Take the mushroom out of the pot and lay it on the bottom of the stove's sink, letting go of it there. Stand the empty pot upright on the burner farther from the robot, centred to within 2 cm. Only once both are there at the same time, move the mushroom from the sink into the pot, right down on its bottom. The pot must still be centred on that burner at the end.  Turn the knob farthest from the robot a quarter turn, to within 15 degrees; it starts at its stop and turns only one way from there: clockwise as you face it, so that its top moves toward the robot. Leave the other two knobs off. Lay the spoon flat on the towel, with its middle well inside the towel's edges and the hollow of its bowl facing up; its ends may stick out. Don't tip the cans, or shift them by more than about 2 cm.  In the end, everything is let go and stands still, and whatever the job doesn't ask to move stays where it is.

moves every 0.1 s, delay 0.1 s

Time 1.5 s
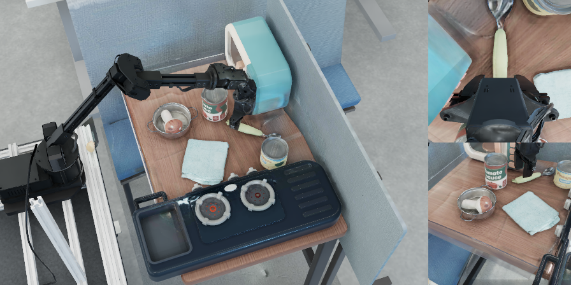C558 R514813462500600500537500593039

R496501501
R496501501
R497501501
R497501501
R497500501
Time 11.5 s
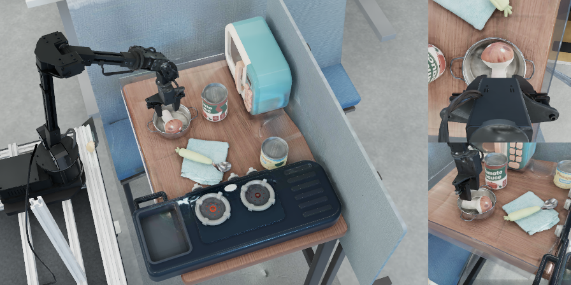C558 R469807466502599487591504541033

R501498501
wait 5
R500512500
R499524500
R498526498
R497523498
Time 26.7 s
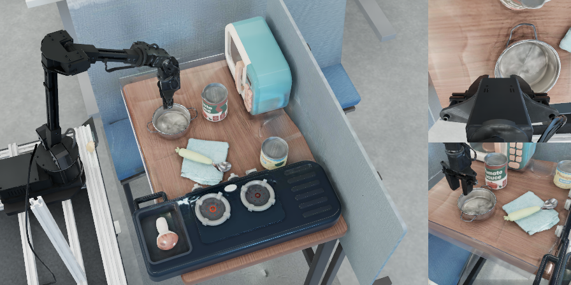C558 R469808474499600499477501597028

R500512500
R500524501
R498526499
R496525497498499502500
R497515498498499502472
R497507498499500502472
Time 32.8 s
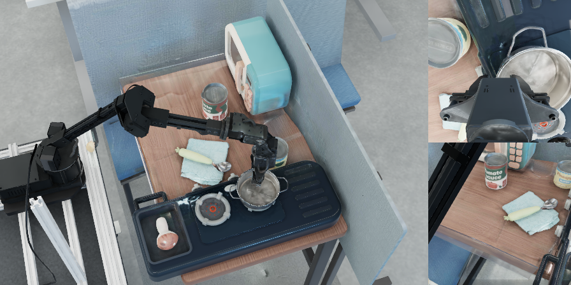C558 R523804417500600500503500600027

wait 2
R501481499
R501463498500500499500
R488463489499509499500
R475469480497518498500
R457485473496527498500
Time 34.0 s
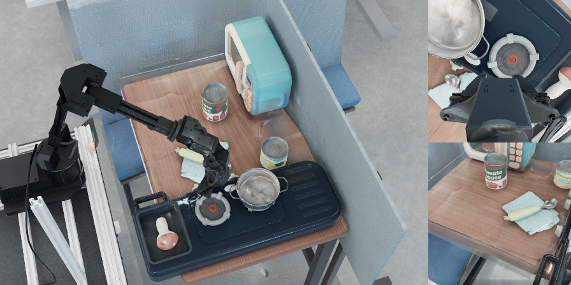C558 R494797403502600495565502576035

R443506464496534496500
R444507466497533496500
R459510474497524498500
R474513483498515499500
R487509491499507500500
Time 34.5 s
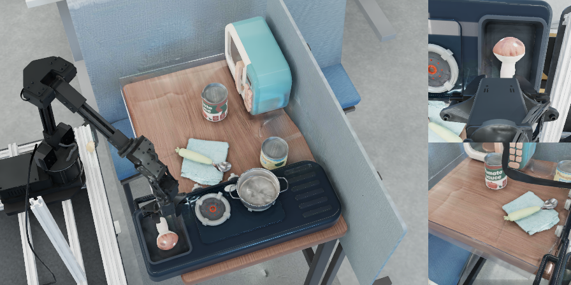C558 R471802390504599489594500534035

R493502495
R497499497
R498499497
R498499497
R498499497
R498500497
hold
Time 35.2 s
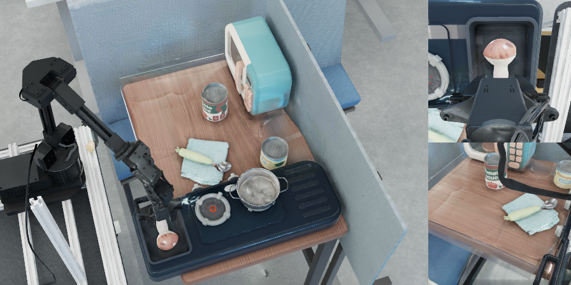C558 R469803388503599489595501531035

hold
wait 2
R500512501
R500523502
R499526503
R499524503501498502500
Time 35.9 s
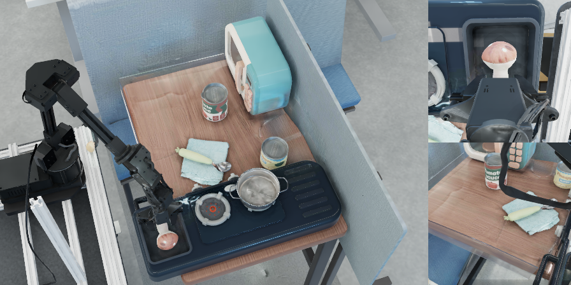C558 R469808388504599488596500529035

R500519503
R500517503
R500510502500499501474
R500504502500499501474
R501501502500499500486
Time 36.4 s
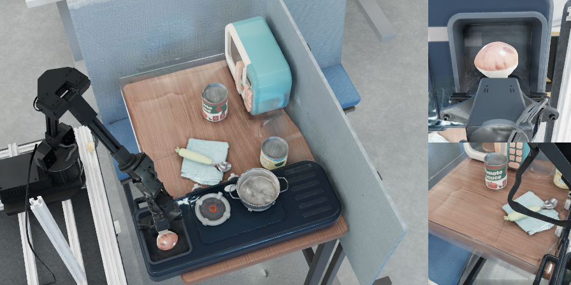C558 R468815388503599488596501529019

R501501502500499500494
R501501502500499500494
R501501502501499500494
R501501501
R501501502
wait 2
R502487498
R504475497500500499490
R502470497
R502469496499501498504
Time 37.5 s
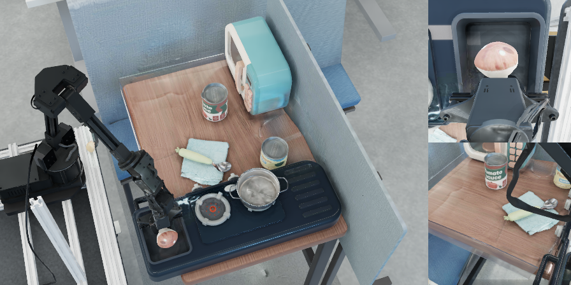C558 R468812388502599488595502530015

R504469500
R508466504500500498490
R529473512499500499490
R549481519499500500504
R559488526
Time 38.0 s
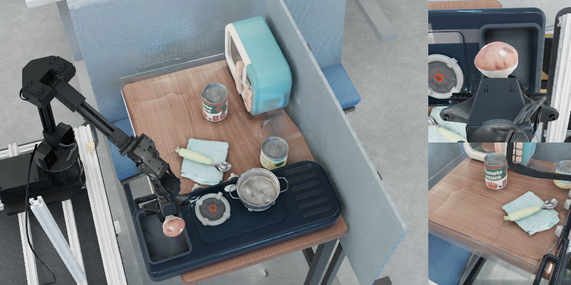C558 R476797389504599486596500529015

R560492529501498502490
R561492529
R561492529500499501504
R558494527
R557496527500498501490
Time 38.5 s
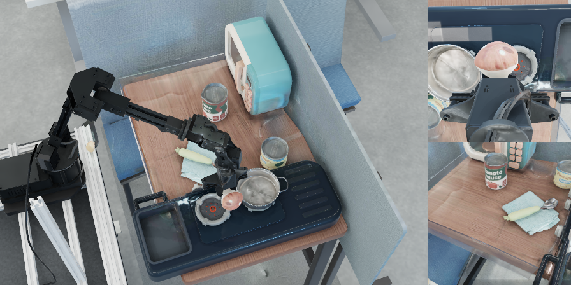C558 R507791402504599488596500529015

R540504519
R525513512500500501504
R509508505
R501502501500501501490
R499498500
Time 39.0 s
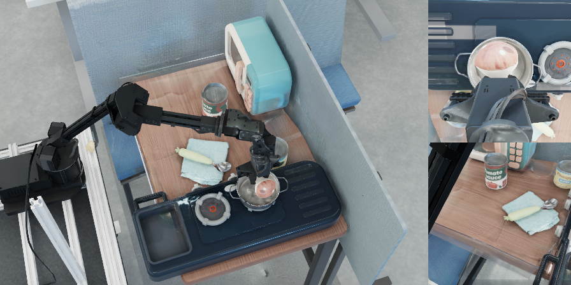C558 R522794409504599488595500531015

R499498499500501501504
R499497500
R499496499500501500490
R499498500
R499500500500500501504
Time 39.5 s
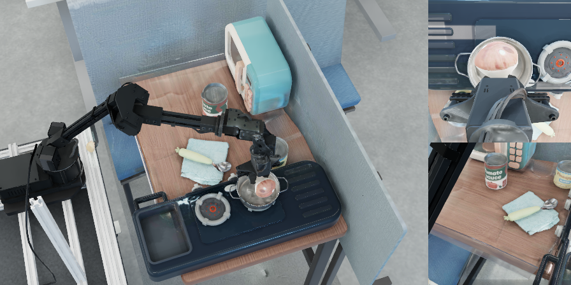C558 R522793409503599488595501531015

hold
R500500499500500500490
hold
R500500500500500500504
R499513500
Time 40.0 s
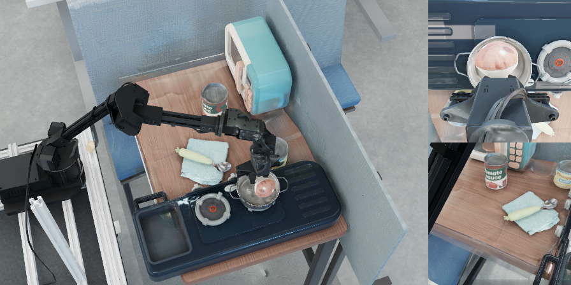C558 R522793409503599488595501531015

R499525498500500500490
R499526499
R500521499500500500504
R500518500
R501516500500500499490
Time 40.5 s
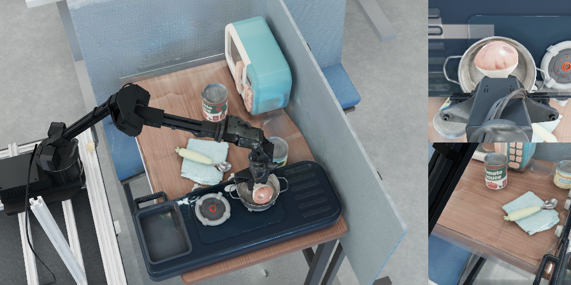C558 R522801409502599488595502531015

R501510500
R500505501500500500504
R500503501500500500519
R501503500500501499518
R501503500500501500511
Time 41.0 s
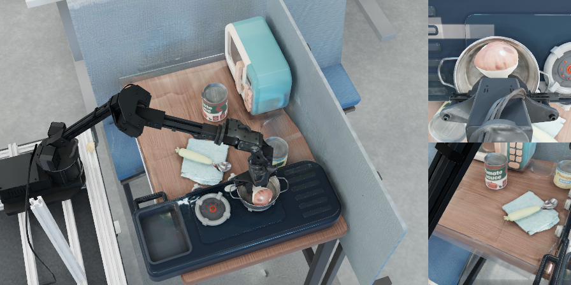C558 R521804409502599488595502531027

R500502500
hold
hold
hold
R501479499500500499500
R502457497500500498500
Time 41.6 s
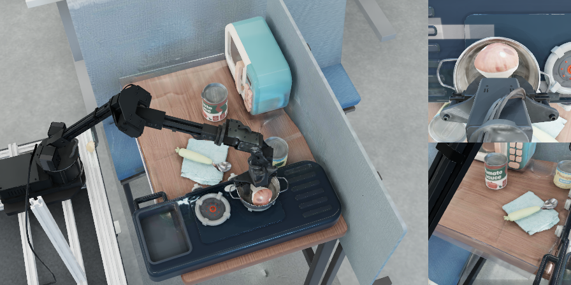C558 R522805409502599488595502530032

R487451498500500499500
R471452500
R464467503500500500517
R465480503499500499517
R479490501499500499510
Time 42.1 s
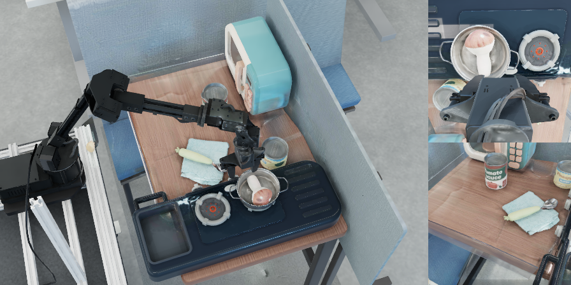C558 R512787411503599488596501530044

R493494499
R499497498
R499498498
R500498498
R500498498
R499498498
R500498498
hold
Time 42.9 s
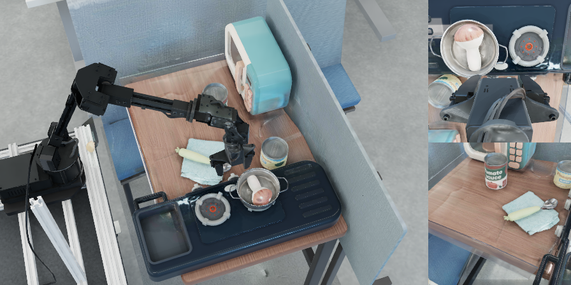C558 R508785411504599488595500530049

hold
hold
hold
hold
hold
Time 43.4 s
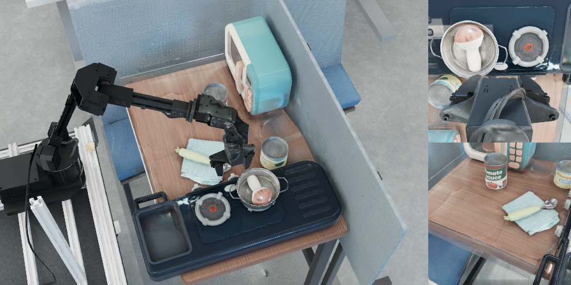C558 R508785411504599488595500530049

hold
hold
hold
hold
hold
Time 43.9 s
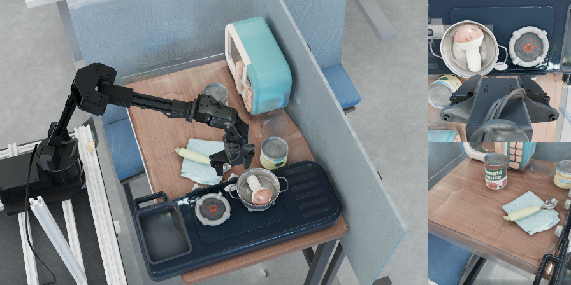C558 R508785411504599488595500530049

hold
hold
hold
hold
hold
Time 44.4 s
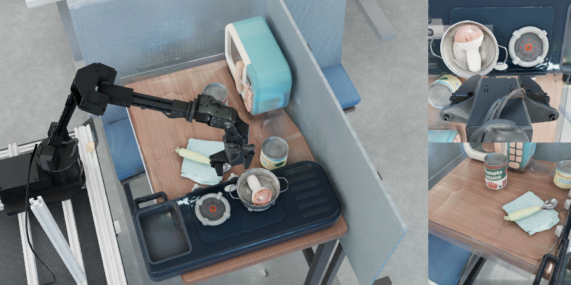C558 R508785411504599487595500530049

done
